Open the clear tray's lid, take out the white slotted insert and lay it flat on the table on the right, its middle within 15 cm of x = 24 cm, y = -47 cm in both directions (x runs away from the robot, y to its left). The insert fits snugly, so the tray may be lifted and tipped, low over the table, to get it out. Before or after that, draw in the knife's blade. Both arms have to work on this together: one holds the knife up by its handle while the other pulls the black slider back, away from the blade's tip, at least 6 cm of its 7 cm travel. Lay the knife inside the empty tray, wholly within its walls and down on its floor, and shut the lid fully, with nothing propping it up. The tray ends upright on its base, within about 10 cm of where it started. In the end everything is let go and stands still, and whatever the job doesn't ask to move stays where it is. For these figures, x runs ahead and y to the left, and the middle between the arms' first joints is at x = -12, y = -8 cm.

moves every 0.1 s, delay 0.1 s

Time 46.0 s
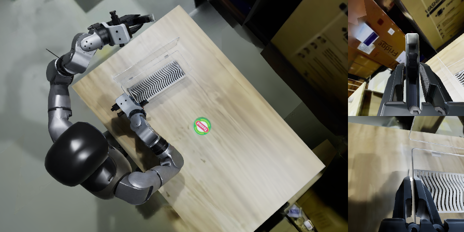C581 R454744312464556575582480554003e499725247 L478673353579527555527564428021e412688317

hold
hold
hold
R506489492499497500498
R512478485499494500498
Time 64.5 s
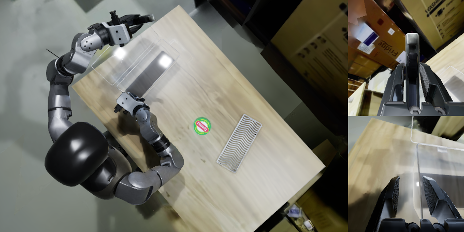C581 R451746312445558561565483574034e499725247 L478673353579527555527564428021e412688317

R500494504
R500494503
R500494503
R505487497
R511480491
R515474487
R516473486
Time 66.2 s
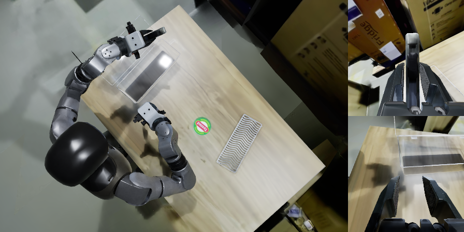C581 R473732299450556566576492565034e509720232 L486699354577535553539539417021e420705315

R529487492500507504500 L509530503491496496490
R529488492499507503500 L510529502491496495490
R520490496500505502500 L505516503495497497490
R517492497500505502500 L505513502496498497490
R517494496500505502500 L505513501497499498490
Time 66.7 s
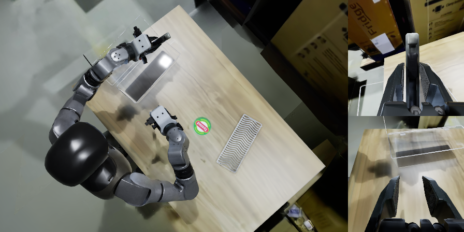C581 R483728295453555568581497559034e511717226 L489711355576539552545525415021e423713311

R517494496500505501500 L506515499496499498490
R515494497500504500500 L505511500497499498490
R513494498501503500500 L504508499
R512495498500503500500 L504507499499500499490
R510495499501503500500 L504505498499500499490
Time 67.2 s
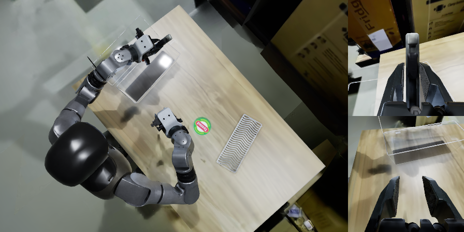C581 R488727293454556569584500555034e512716223 L491717355576540552548519415021e425716309

R509495500 L504505498
R509496499500503500500 L503504498499500499490
R509496499 L504504498
R509497499 L504504498499501499490
R508498499 L503503498
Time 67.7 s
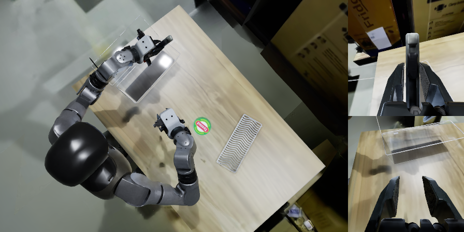C581 R490726293455556570585501553034e512715222 L491719356575541552550516415021e425717309

R506497500 L503501497
R506497501 L503499496
R505497501 L503499496
R505497501 L502499497
R505497501 L502499496
R505497501 L503499496
R505497501 L503498497
R504498501 L503498496
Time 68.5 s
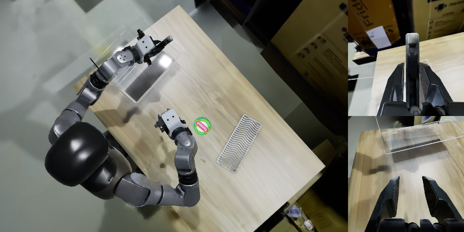C581 R491726292455556570585501553034e512715222 L491720356575541552550515415021e425717308

R502499501 L503498496
L503497496
L503497496
L503498496
L503497496
L499511490494497502490
L494524484488493504490
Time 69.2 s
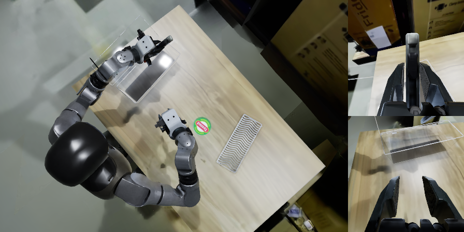C581 R491726292456555571585501553034e512714221 L491721356575542552551515415021e426718308

L495521485490495504490
L494523485489495504490
L493527483487494505490
L496523484489496504490
L496523489491497506490
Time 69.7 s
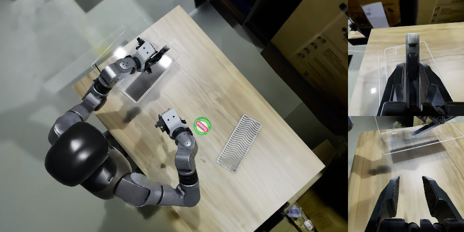C581 R491725292456555571585501553034e512714221 L488732350565556551560503420021e429722304

L498525491492498507490
L499527489491499508490
L500523492494501507490
L501519495496501506490
L503514496498502504490
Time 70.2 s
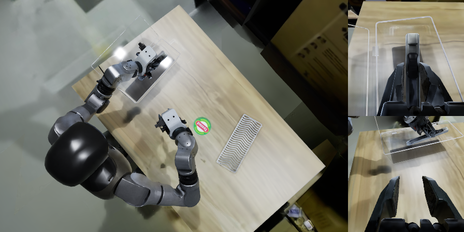C581 R491725292456555571585501553034e512714221 L485743348557569546564499423021e431723302

L504511496499502503490
L505507496500503502490
L505506496500503502490
L506504496501503501490
L506503498501503500490
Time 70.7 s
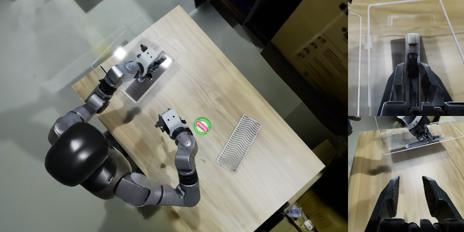C581 R491725292456555571585501553034e512714221 L485748348553573544564499423021e431723302

L506502498502503499490
L505504497501503500490
L504503498
L504502497
L504500497
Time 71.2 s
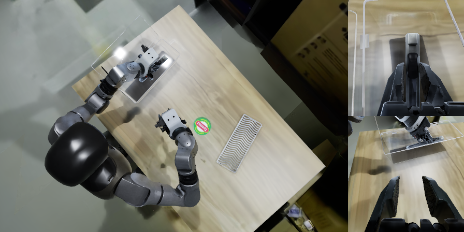C581 R491725292456555571585501553034e512714221 L486750348553573543564499423021e431723302

L504499496
L504499496
L504499496
L504499496
L504499496
L504499496
L504499496
L503498497
L502498498
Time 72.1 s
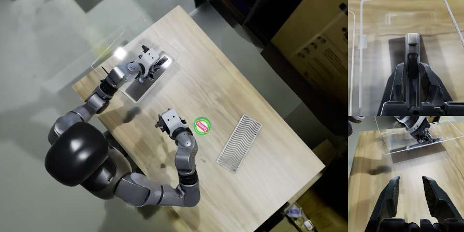C581 R491726292456555571585501553034e512714221 L486750348554572543563500422021e431723302

L501499498
hold
hold
hold
L501501499500500500514
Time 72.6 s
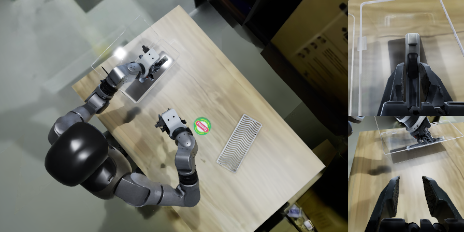C581 R491726292456555571585501553034e512714221 L486750348554572543562500422021e431723302

L501501499500500500508
L501500499500500500506
hold
hold
hold
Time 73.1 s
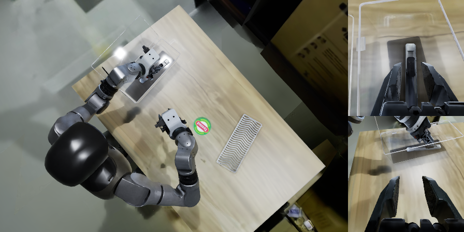C581 R491726292456555571585501553034e512714221 L487750347554572543562500422029e431723302

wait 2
L500485500503501496500
L500470501506501492500
L499452506509504488500
L497443511509506486500
L480448512507507486500
L465456509505508486500
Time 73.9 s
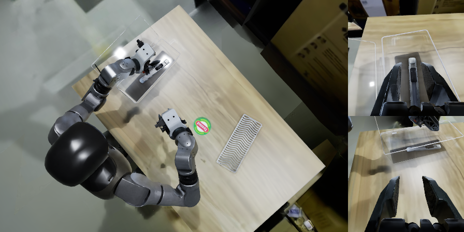C581 R491726292456555571585501553034e512714221 L485734350565559548559501419029e426722304

L457471505503506489500
L460480501501504491500
L463484501501503491500
L473487503501501493500
L472487504501501494500
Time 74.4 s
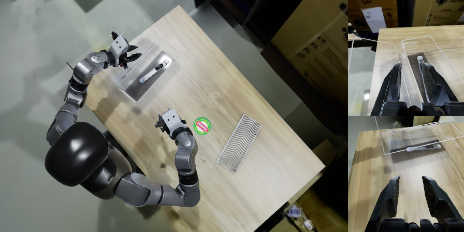C581 R491726292456555571585501553034e512714221 L468725352575549545553496415029e410722306

L467487504501501493500
L458488506501501493500
L471488504501501494500
L470487504501501494500
L465488505501501494500
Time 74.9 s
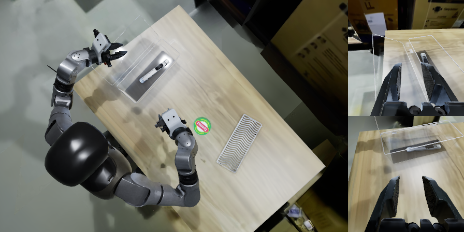C581 R491726292456555571585501553034e512714221 L455721353580542543550493414029e399721303

L456488506501500493500
L469488506501500494500
L468495506501500495500
L464502507500501496500
L456507508500501496500
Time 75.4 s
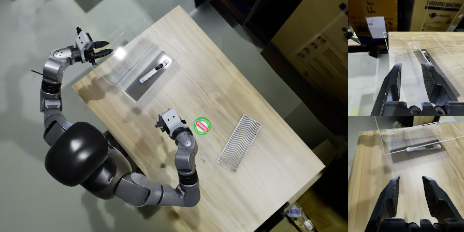C581 R491726292456555571585501553034e512714221 L442720354584537540547488413029e390719299

L468502508502500497500
L471509508501501499500
L471517508500502500500
L465527508499502501500
L473520506
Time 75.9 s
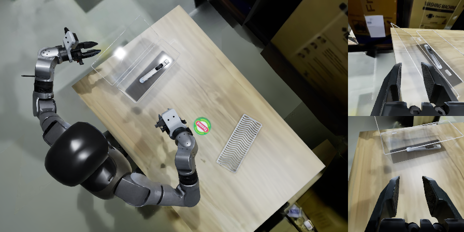C581 R491726292456555571585501553034e512714221 L430726356587534536543485411029e386719295

L479524502499501502500
L483530499499502502500
L486526499
L503516493499501502500
L520507488
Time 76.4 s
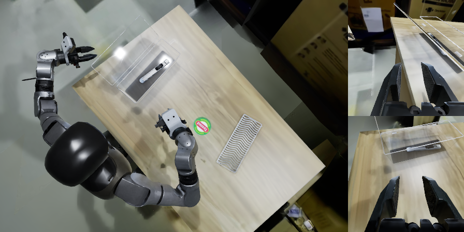C581 R491726292456555571585501553034e512714221 L424737356588536532540484410029e386720294

L525503486
L523486485501500500500
L520471484501501500500
L522462480500503499500
L523462479500503500500
